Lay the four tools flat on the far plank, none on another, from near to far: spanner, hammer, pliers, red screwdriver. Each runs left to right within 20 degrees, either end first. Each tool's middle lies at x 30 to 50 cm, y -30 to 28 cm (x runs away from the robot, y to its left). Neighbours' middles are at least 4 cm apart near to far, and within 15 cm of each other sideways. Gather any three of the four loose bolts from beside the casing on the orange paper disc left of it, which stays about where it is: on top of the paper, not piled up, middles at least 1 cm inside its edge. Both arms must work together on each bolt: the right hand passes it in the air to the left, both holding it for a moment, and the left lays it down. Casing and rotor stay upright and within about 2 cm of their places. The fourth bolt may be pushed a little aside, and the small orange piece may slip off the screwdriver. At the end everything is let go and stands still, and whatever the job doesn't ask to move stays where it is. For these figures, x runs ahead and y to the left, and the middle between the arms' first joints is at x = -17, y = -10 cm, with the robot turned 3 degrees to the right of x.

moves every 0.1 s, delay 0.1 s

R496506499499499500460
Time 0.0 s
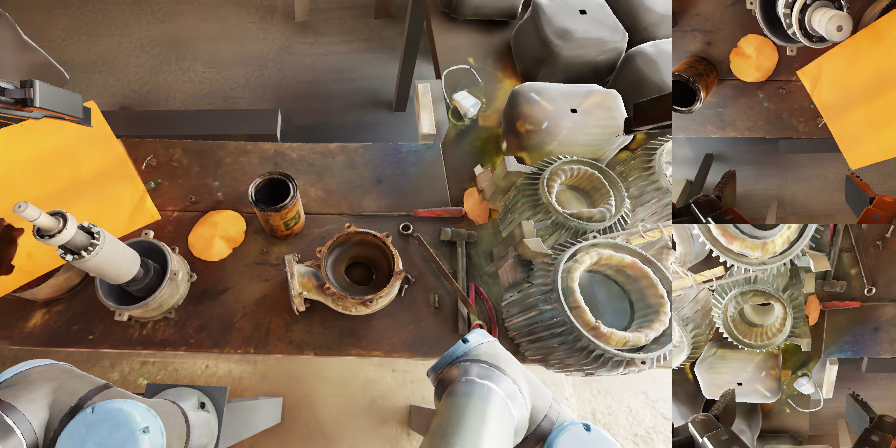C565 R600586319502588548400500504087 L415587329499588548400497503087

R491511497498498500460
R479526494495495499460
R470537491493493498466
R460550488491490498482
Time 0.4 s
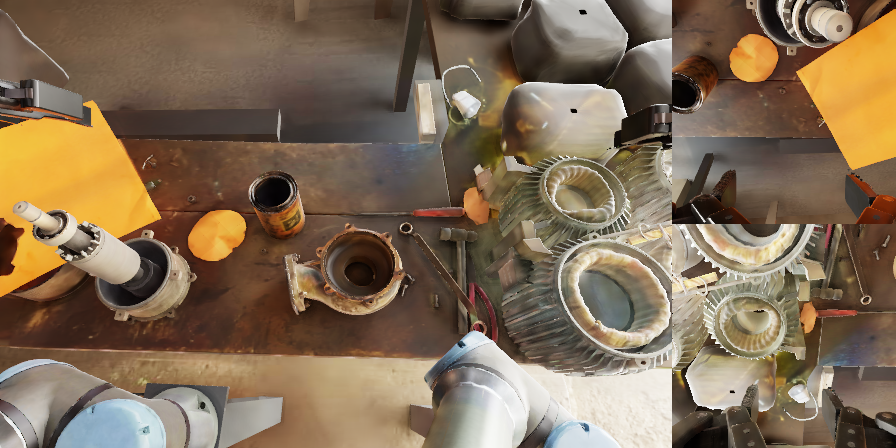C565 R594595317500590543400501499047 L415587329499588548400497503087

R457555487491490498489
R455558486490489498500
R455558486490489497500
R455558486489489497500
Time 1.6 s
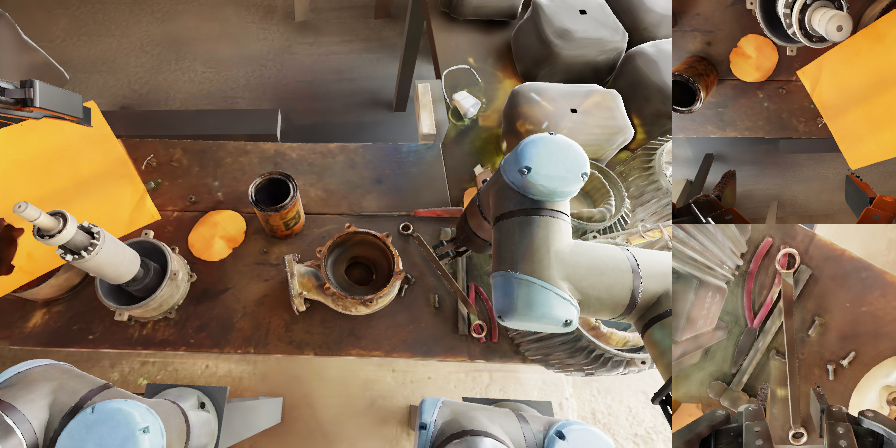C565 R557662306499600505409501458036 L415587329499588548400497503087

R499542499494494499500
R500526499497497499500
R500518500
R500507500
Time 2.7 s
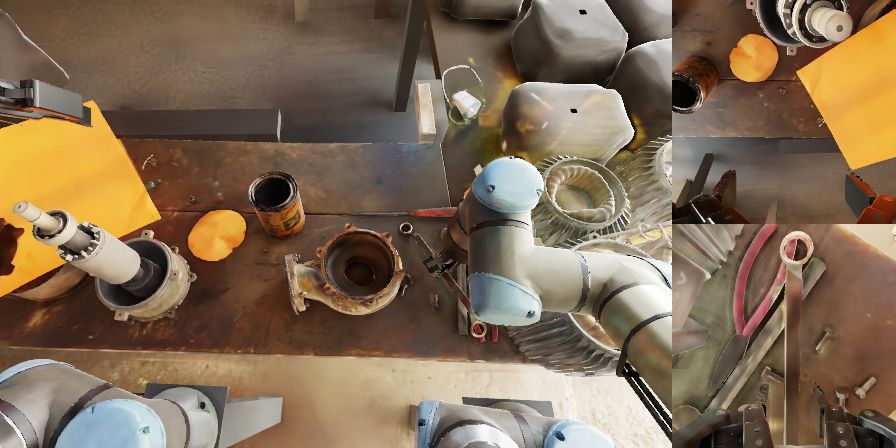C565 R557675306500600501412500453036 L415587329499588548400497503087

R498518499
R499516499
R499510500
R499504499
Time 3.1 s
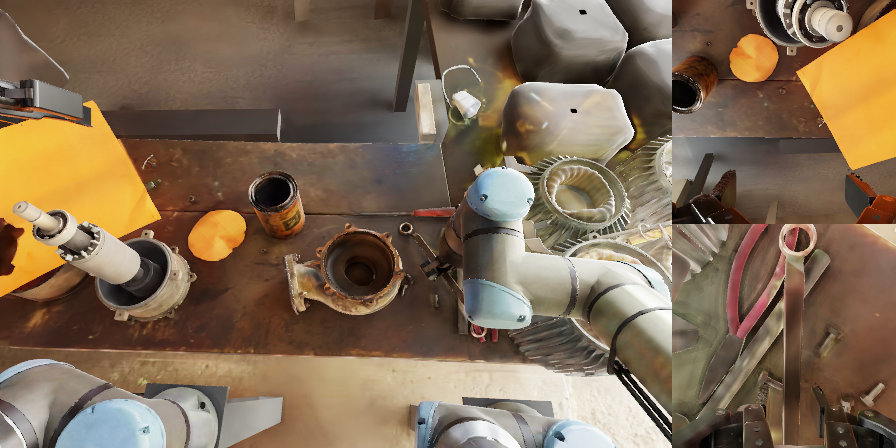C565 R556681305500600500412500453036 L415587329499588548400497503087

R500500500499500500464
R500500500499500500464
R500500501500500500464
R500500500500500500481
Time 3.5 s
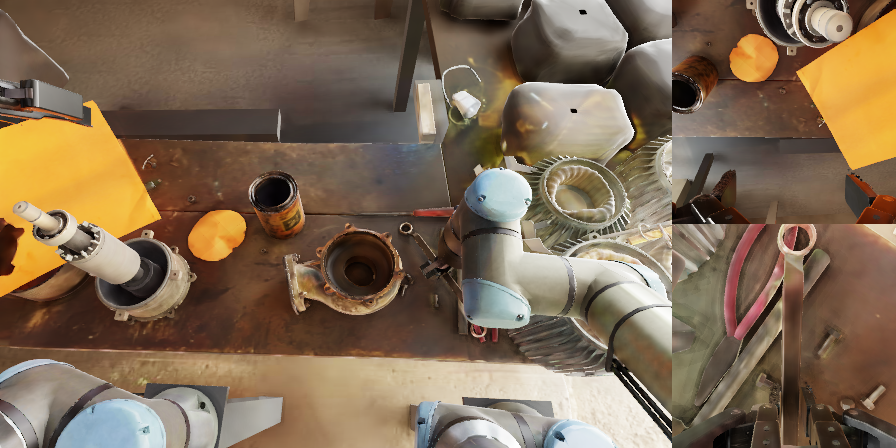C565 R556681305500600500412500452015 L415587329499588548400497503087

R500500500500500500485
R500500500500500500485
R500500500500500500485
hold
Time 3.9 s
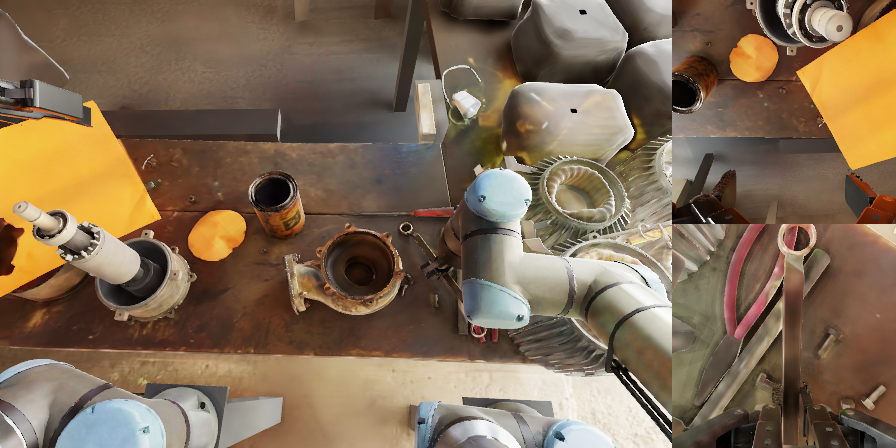C565 R556681305500600500412500452015 L415587329499588548400497503087

hold
hold
R500493501
R500486502
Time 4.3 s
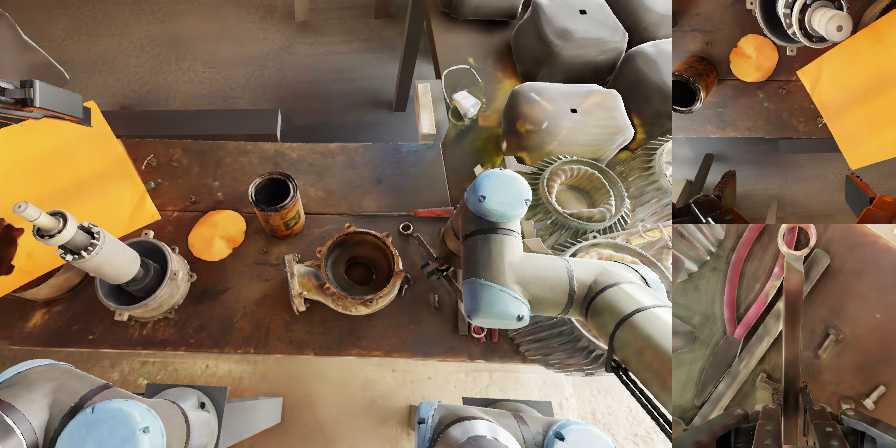C565 R556680305500600499412499452015 L415587329499588548400497503087

R499471511501499500490
R498462518501498500490
R494465539501486501490
R490475554501475501490
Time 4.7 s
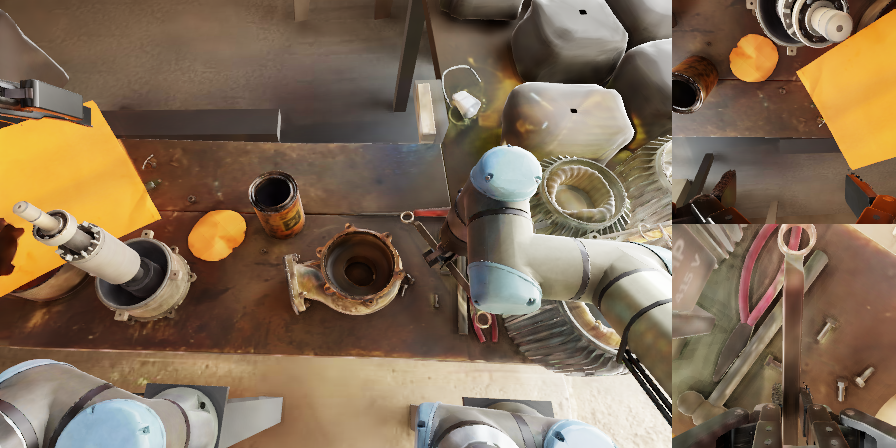C565 R556669311499600500414500449015 L415587329499588548400497503087

R481489566501466502490
R474494565501465502490
R461500558501466502490
R452502552501468502490
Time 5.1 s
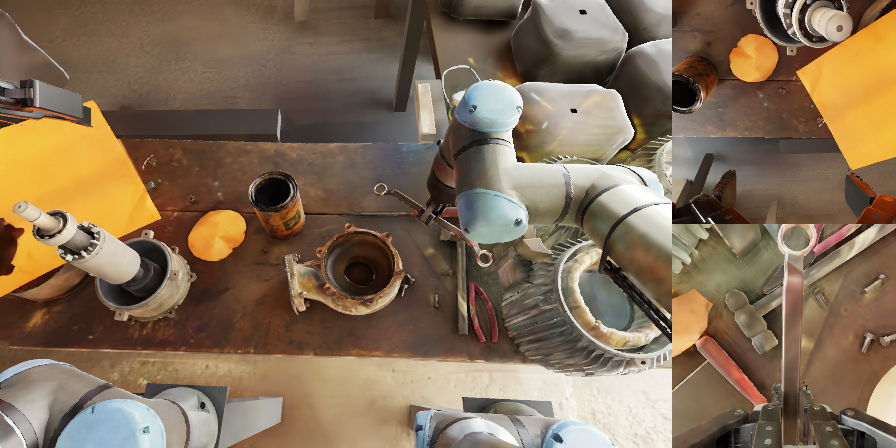C565 R547666335497600501444499417015 L415587329499588548400497503087

R443507541501470502490
R440510536501470502490
R448521524501472502490
R458530519501473501490
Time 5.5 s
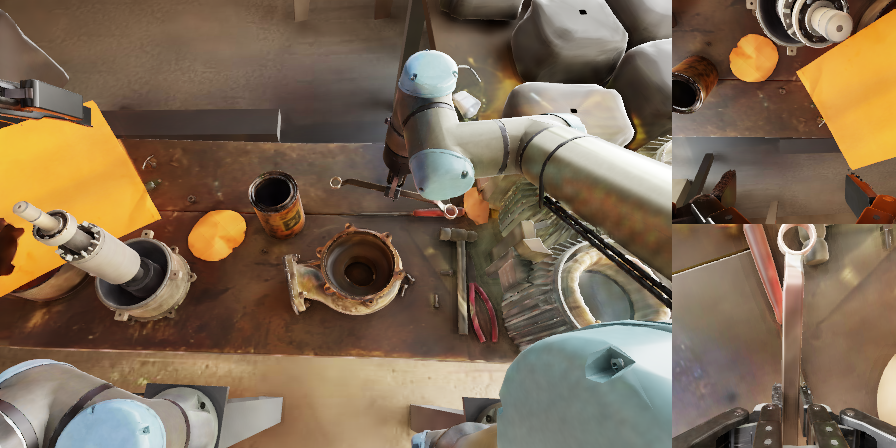C565 R526669348494600500479499402015 L415587329499588548400497503087

R476535509501479501490
R485532505501483501490
R495523500500491501490
R497517499500496500490
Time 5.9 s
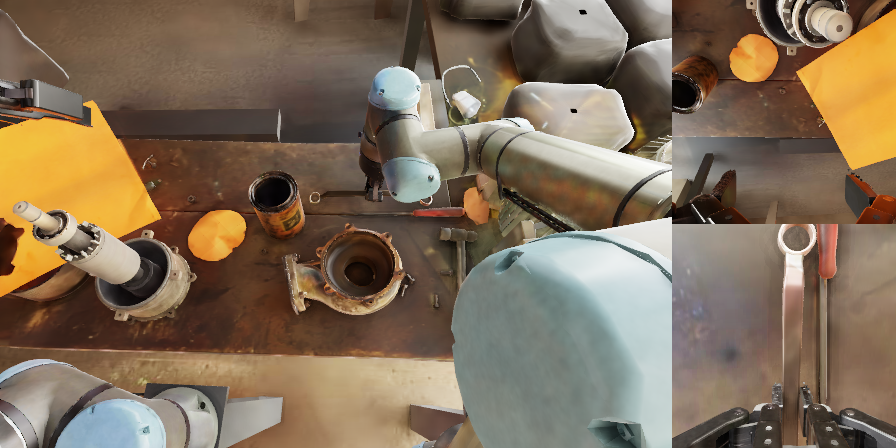C565 R520681351493600500501500400015 L415587329499588548400497503087

R499507499
R499504500
hold
hold
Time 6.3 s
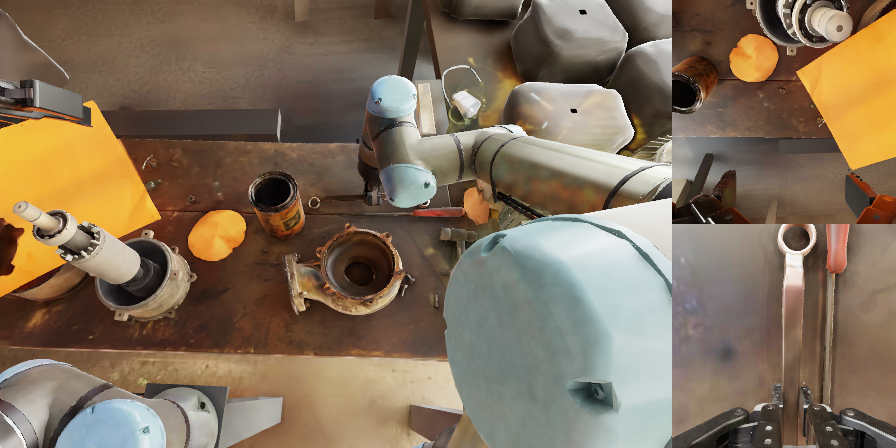C565 R519683351493600500501500400015 L415587329499588548400497503087

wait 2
R500500500500500500514
R500500500500500500513
R500492500500501500513
R500485500499501500505
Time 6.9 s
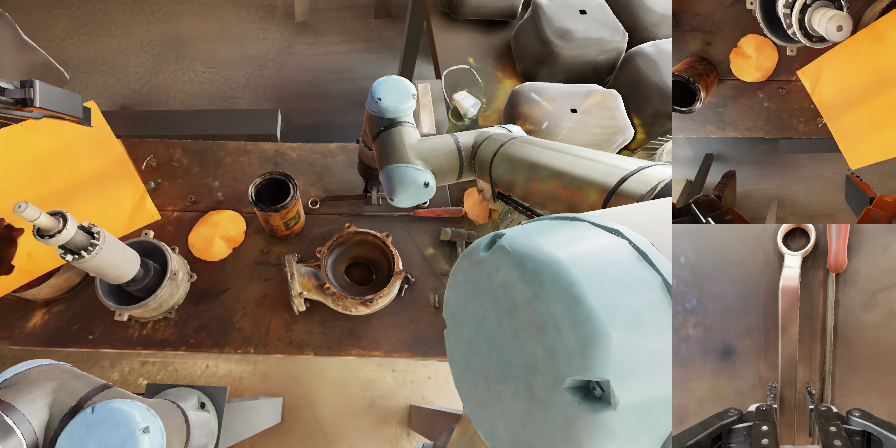C565 R519683351493600500501500400028 L415587329499588548400497503087

R504471497497514497500
R508464495495526494500
R522462486493538491500
R533467479492540490500
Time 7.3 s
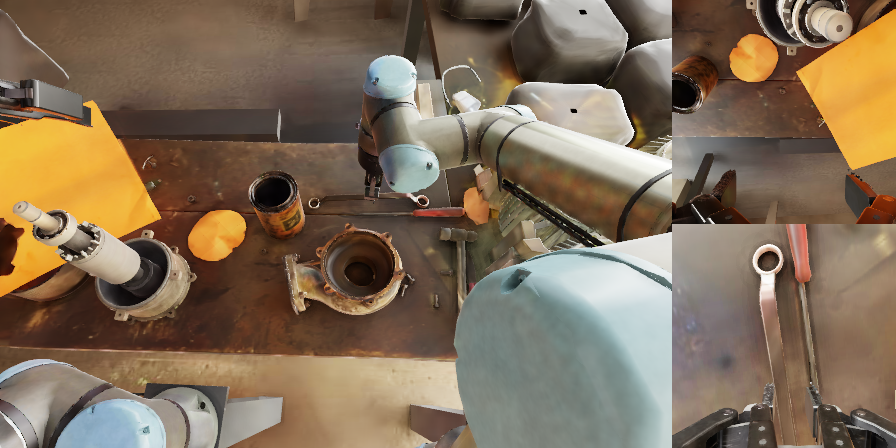C565 R522671349499600495474495403028 L415587329499588548400497503087

R551478468492542490500
R559486464493541490500
R566495458492541490500
R565497458492541490500
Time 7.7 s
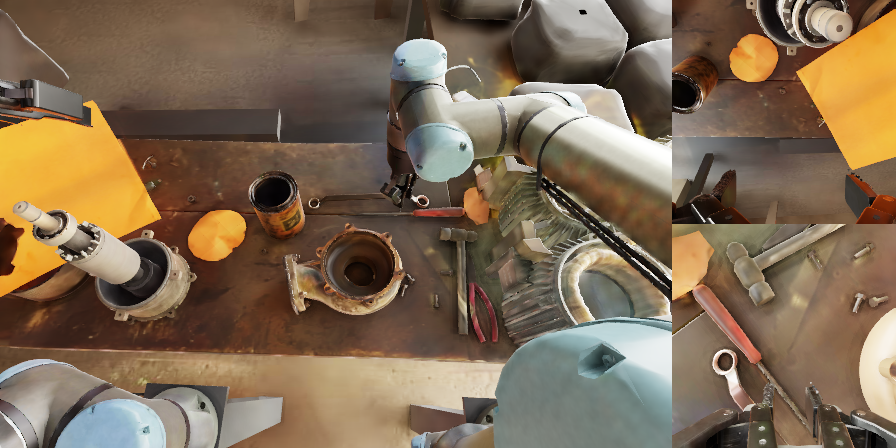C565 R542665336506598483429493430028 L415587329499588548400497503087

R564503459492542490500
R562508460492542490500
R549517469492539491500
R537522476493537491500
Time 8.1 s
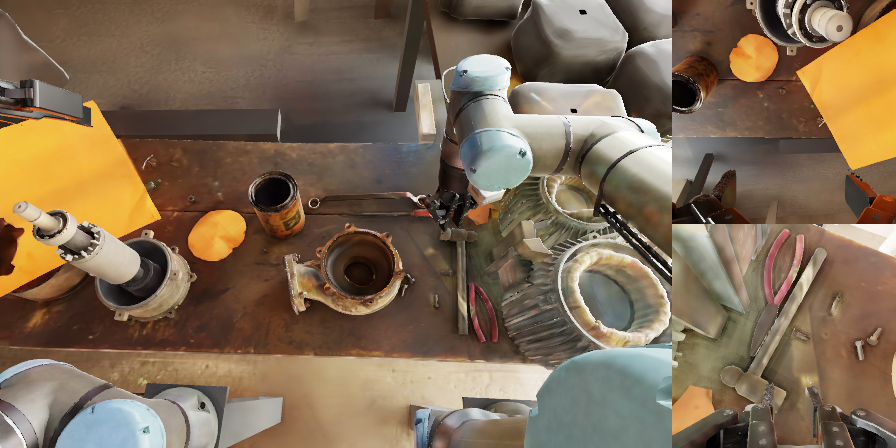C565 R564668322506595470403499477028 L415587329499588548400497503087

R520525487494530493500
R513525492495525494500
R505520497497513497500
R503516498499507498500
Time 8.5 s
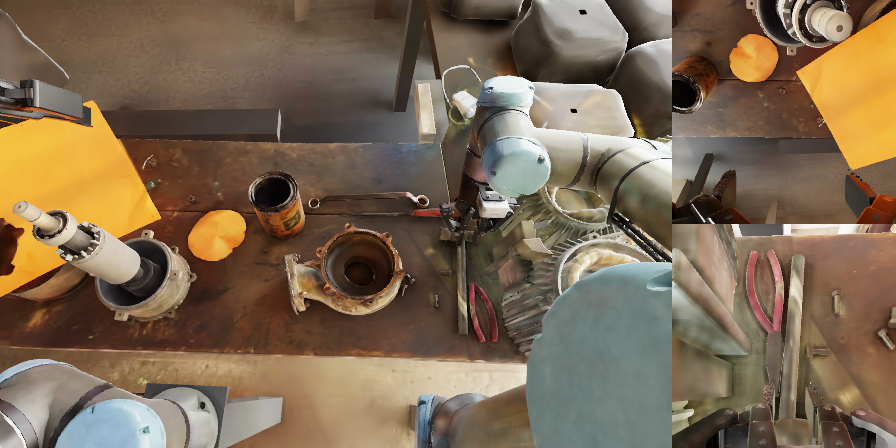C565 R570676319503593462401506509028 L415587329499588548400497503087

R500508499
R500504499
hold
hold
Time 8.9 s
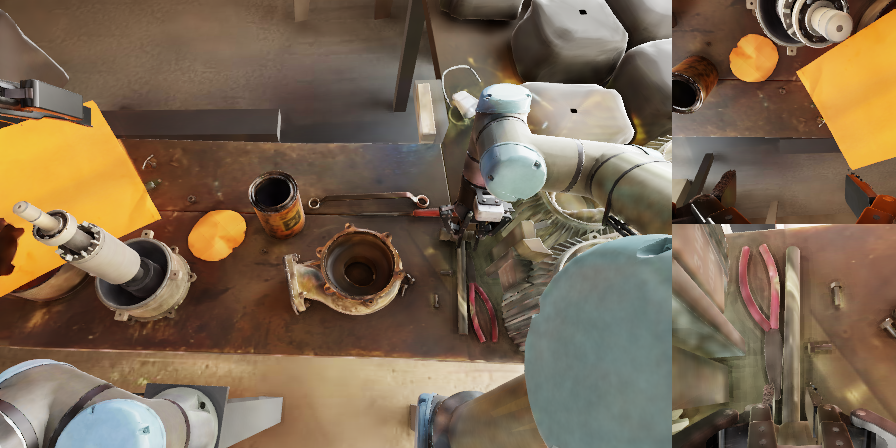C565 R570678319503593462401507510028 L415587329499588548400497503087

R500509501
R500517503
R500521503
R500518501
R499511499
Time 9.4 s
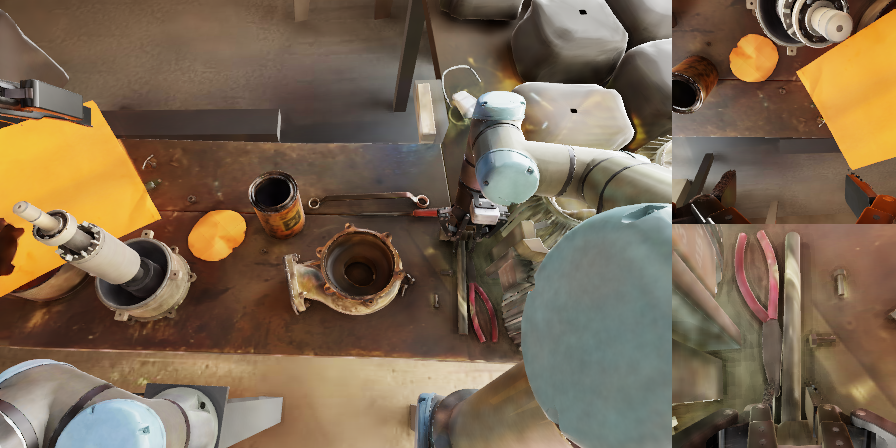C565 R570684320503593462401507510028 L415587329499588548400497503087

R499505499
R499500500500499501472
R500500500500499501472
R500500500500499500473
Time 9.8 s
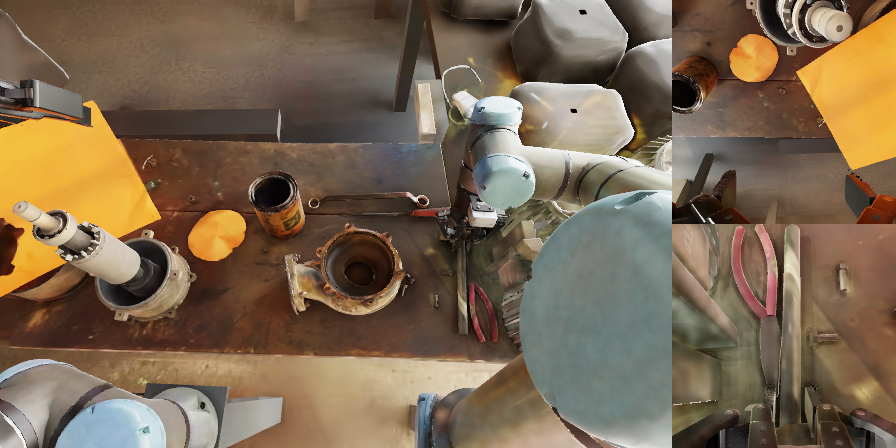C565 R570685319502593462401506509017 L415587329499588548400497503087

R500500500500500500483
R500500500500500500483
R500500500500500500483
hold
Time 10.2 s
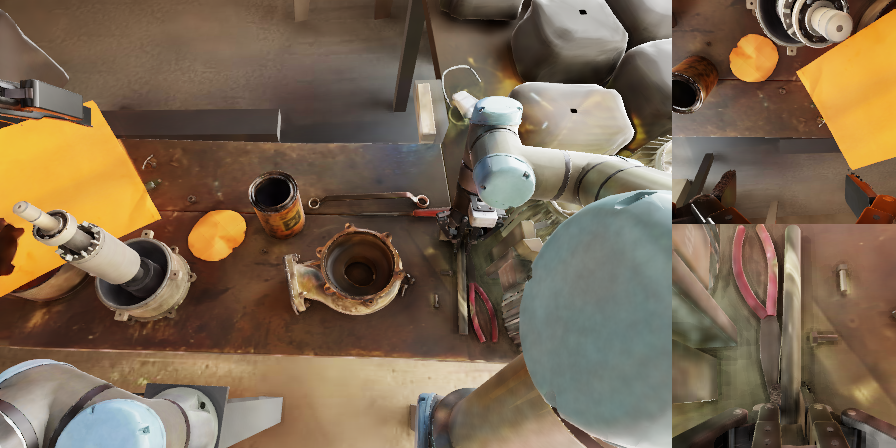C565 R570685319502593462401506509017 L415587329499588548400497503087

hold
R500492500
R499485501
R497464502500508500490
R496449503500517500490
R492434512500529500490
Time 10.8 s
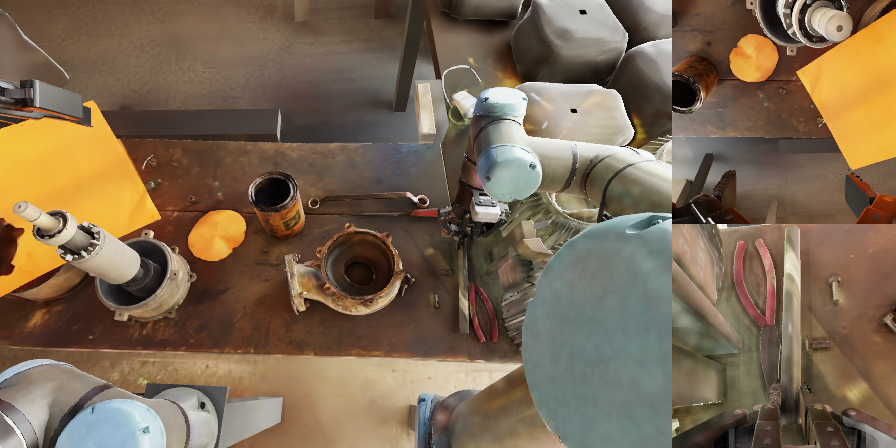C565 R569675319499592461402506518017 L415587329499588548400497503087

R488431520501534500490
R480443540501539500490
R476458553501540500490
R472482567500538500490
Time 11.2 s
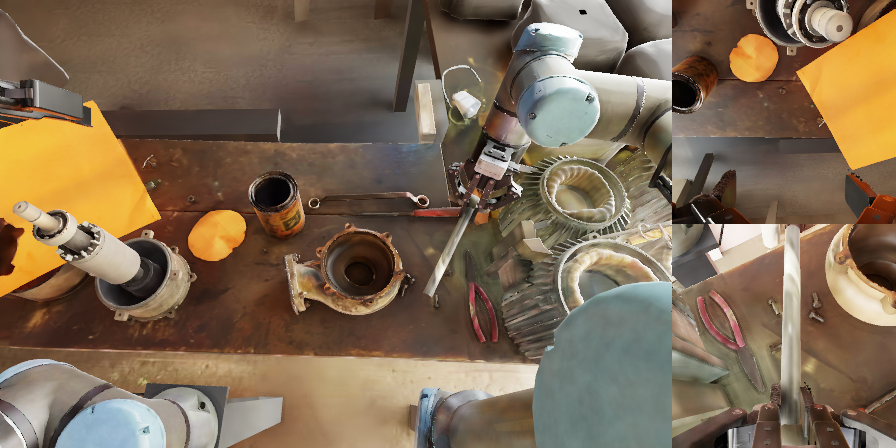C565 R563654332482593467420506560017 L415587329499588548400497503087

R471495569500535500490
R472518567500535500490
R474530564500538500490
R480546547500537500490
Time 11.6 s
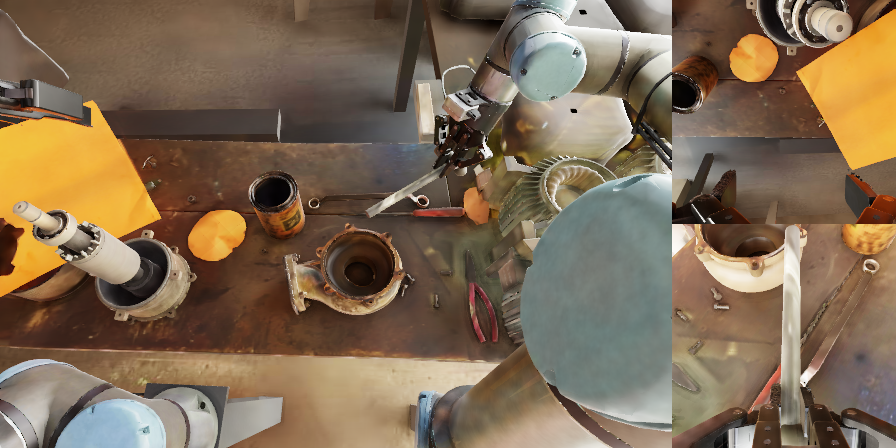C565 R553658356469593478456506590017 L415587329499588548400497503087

R486552534500535500490
R493551514500527500490
R497544507500521500490
R499534501500511500490
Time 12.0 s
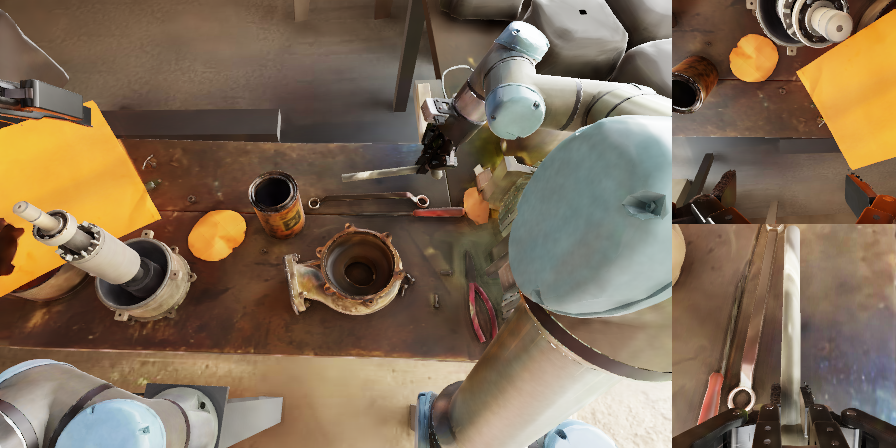C565 R549676364463593491491506599017 L415587329499588548400497503087

R500529501500505500490
R500520501
R500515500
R500507500
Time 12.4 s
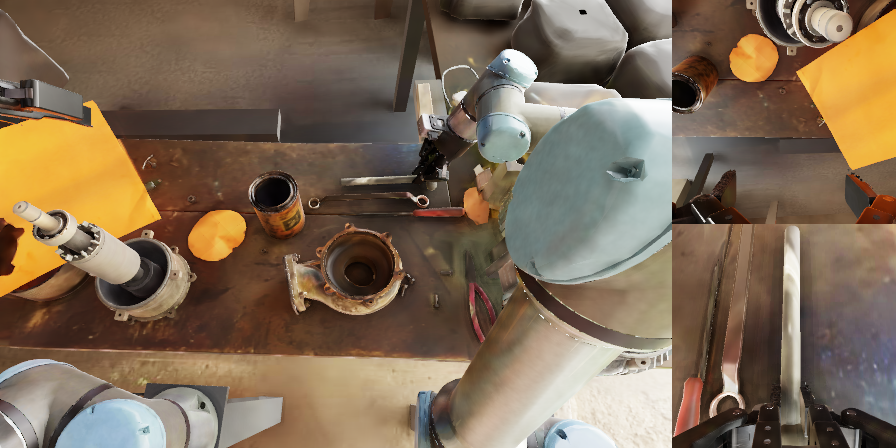C565 R549684365463593493496506600017 L415587329499588548400497503087

R500503500
hold
hold
R500500500500500501514
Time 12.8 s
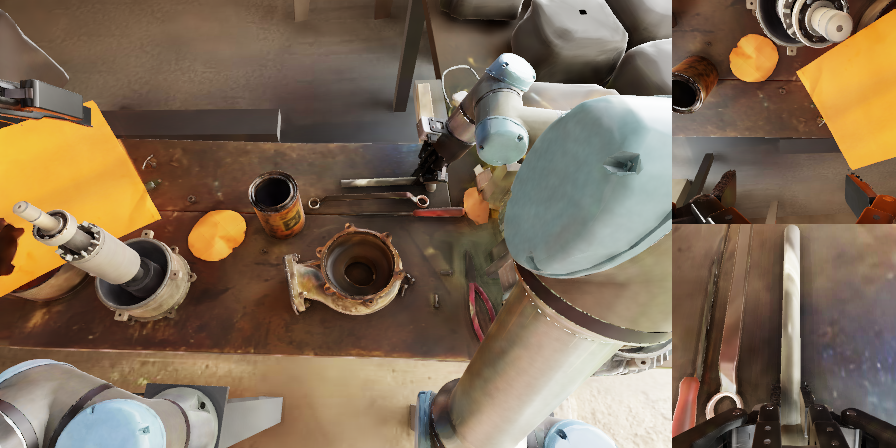C565 R549685365463593493496506600017 L415587329499588548400497503087

R500500500500500501512
R500492500500500500512
R500485499499500500505
R501473496496487503500
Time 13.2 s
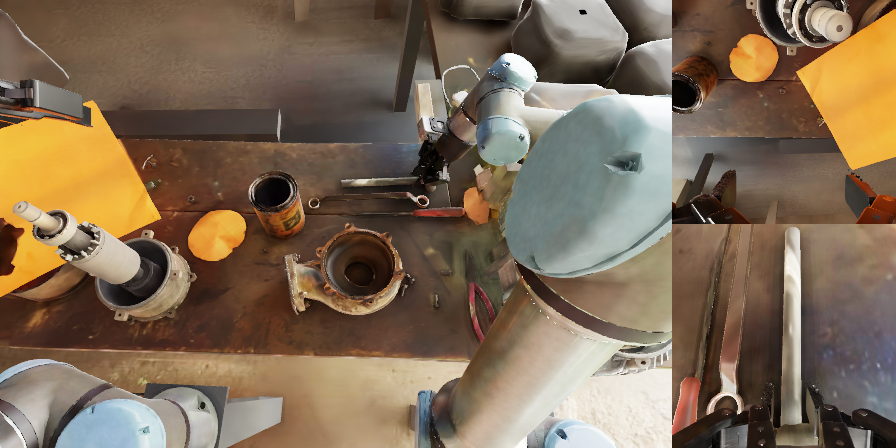C565 R549683364463592492496507600029 L415587329499588548400497503087

R502467492492475507500
R507466479489463510500
R510472467487461510500
R515482449487459511500
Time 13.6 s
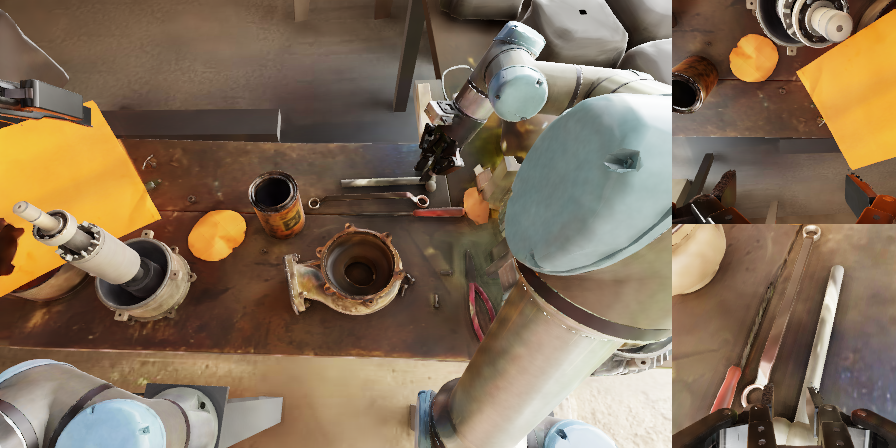C565 R551671357461586466457516589029 L415587329499588548400497503087

R517490439488460511500
R520500430488460511500
R521504429488460510500
R523509430487459510500
